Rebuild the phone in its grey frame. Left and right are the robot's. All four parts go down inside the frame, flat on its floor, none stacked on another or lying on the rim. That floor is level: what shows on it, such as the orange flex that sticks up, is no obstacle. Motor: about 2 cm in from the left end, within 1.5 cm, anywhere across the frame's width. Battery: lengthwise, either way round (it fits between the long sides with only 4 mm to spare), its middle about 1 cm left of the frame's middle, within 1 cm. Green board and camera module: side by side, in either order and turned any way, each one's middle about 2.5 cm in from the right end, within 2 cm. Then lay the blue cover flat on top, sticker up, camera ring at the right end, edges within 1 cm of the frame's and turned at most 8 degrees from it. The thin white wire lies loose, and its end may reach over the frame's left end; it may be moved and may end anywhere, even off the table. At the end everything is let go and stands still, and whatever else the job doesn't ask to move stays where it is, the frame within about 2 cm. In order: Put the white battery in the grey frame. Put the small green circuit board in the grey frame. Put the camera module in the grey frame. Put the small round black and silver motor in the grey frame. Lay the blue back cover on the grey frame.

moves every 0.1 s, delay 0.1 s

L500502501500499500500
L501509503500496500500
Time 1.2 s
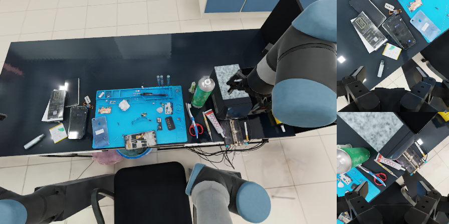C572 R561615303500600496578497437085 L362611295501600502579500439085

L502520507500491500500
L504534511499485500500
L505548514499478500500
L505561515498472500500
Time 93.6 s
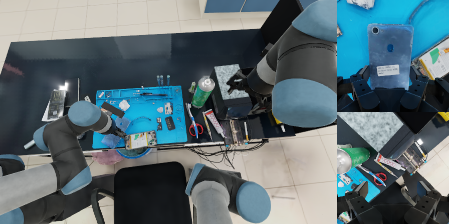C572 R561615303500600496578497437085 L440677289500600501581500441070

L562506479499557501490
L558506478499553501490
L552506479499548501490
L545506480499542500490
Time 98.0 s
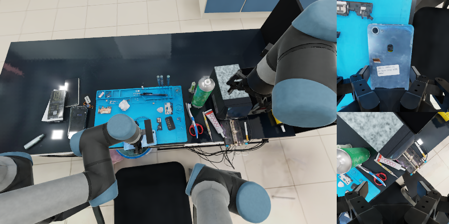C572 R561615303500600496578497437085 L465680280500600500516500401070

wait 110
L500503500
L500505500
L500507500
L499509500
L499509500
L498508500
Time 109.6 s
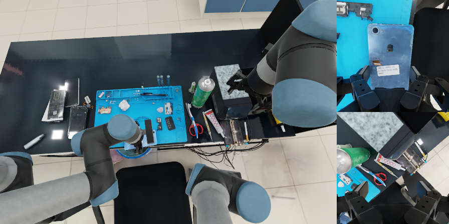C572 R561615303500600496578497437085 L465681280501600501516500401070

L498506499
L498505499
L498503499499500501514
L498503499499500501506
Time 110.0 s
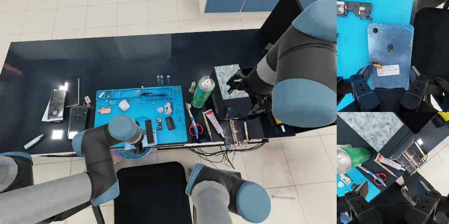C572 R561615303500600496578497437085 L465682280501600501516500401070

L498502499499500501515
L498501500500500501515
L499500500500500500514
L500499500500500500506
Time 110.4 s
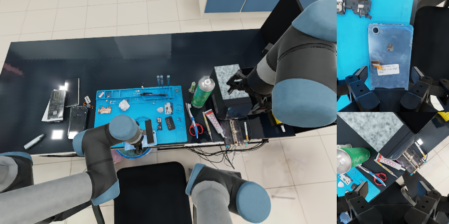C572 R561615303500600496578497437085 L465682280500600500516500401082

L500495500
L500492500
L500468500
L501446501
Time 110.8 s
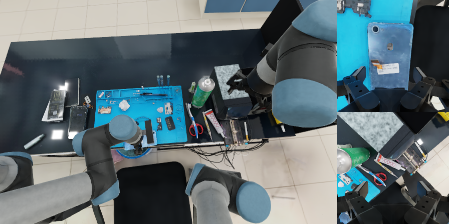C572 R561615303500600496578497437085 L464682280499600500516500401084

L502425501
L502412501
L502428501
L501448500
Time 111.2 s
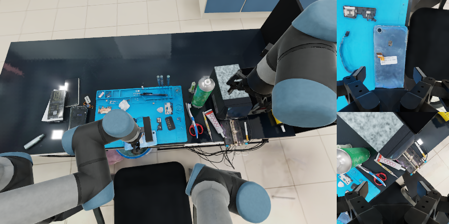C572 R561615303500600496578497437085 L464665280499600500516500401084

L501468500
L501482500
L502490500
L502494501
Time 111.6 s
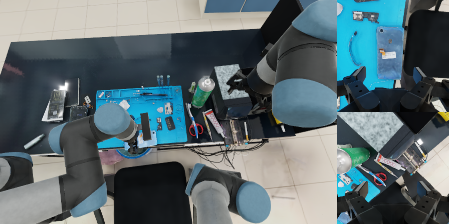C572 R561615303500600496578497437085 L464658280499600500516500401084

L502496501
L502497500
hold
hold
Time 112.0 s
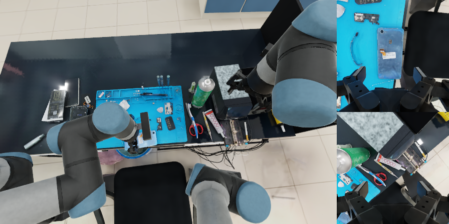C572 R561615303500600496578497437085 L465657280500600500516500401084

hold
hold
hold
hold
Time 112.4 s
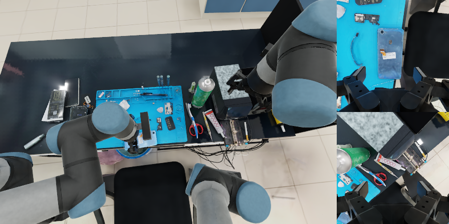C572 R561615303500600496578497437085 L465657280500600500516500401084

hold
hold
hold
hold
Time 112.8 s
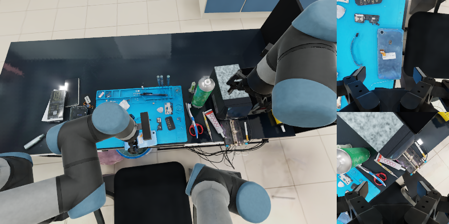C572 R561615303500600496578497437085 L465657280500600500516500401084

hold
hold
hold
hold
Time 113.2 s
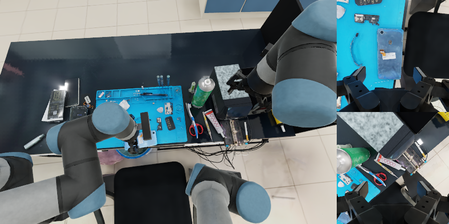C572 R561615303500600496578497437085 L465657280500600500516500401084

hold
hold
hold
hold
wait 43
done
